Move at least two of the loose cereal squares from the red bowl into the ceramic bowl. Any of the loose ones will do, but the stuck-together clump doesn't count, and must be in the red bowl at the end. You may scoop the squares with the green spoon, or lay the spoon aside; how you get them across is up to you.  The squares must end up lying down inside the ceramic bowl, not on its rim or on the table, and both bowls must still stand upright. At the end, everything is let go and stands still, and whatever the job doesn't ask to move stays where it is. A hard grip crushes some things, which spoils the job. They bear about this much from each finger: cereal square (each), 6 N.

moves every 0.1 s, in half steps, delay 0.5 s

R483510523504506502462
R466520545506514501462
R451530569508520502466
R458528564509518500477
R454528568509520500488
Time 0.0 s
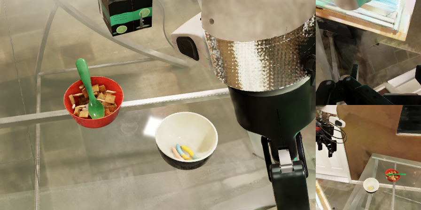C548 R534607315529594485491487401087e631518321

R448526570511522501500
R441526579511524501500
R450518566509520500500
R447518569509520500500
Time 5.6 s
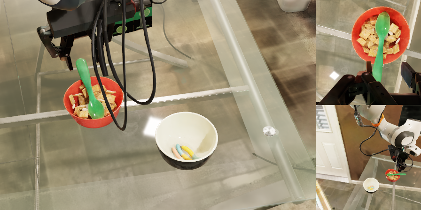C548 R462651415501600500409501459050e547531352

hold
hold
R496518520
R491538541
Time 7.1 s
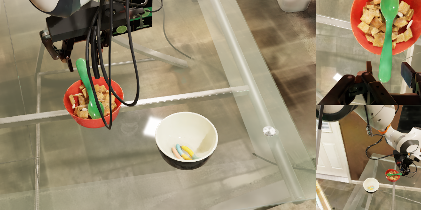C548 R460662425502600500407502464050e541540359

R494522506503494504500
R495518504501494503500
R494510503501494503500
R493504505500494504500
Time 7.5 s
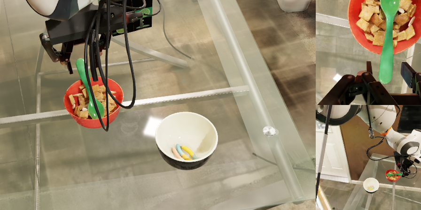C548 R459664426502600499406501465050e540542360

R493502505502494505500
R493500505502494505500
R494500503503492504500
R497502501501494503500
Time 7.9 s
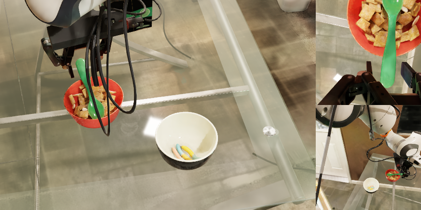C548 R460667426502600499406502465050e539543360

hold
hold
hold
R502500496500500500460
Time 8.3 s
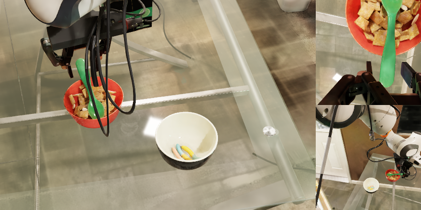C548 R459667426501600500407501464050e539544360

R502500496500500500460
R502500496500500500460
R504500497500500500464
R504500497500500500475
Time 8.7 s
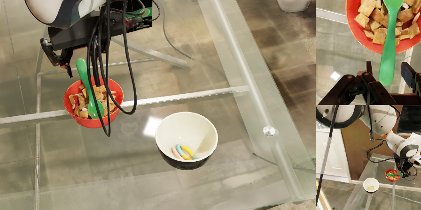C548 R458668427500600500407500462050e539544360

R504500497500500500477
R504500497500500500477
R504498497500500500477
R504498497
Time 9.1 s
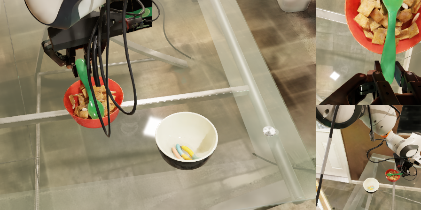C548 R458668427500600500407500462023e539544360

R504498497
R504498497
R504498497
R504498497
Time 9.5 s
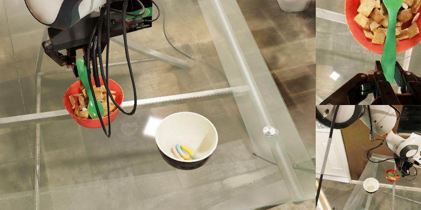C548 R458668427500600500407500462022e539544360

hold
hold
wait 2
R499496502
R499496502
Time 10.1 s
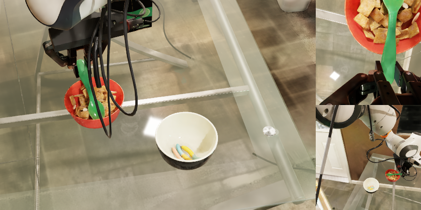C548 R459668427500600500407500462022e539544360

R499496502
hold
hold
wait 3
R500474500493500496490
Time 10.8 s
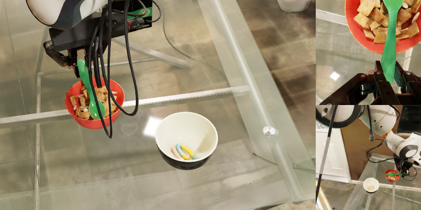C548 R459668426500600500407500462022e539543360

R500448500485500494490
R514434512481490489490
R524428527480480491490
R538450543484468491490
R547476551486460492490
R553508554489456494490
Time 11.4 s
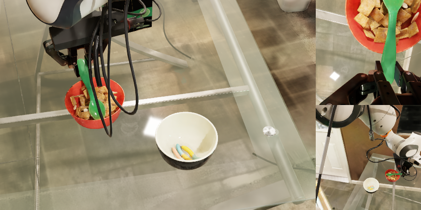C548 R459667426501600499408500462022e540543361

R554528555490454493490
R536558542494466494490
R516576529497478494490
R499584518500488496490
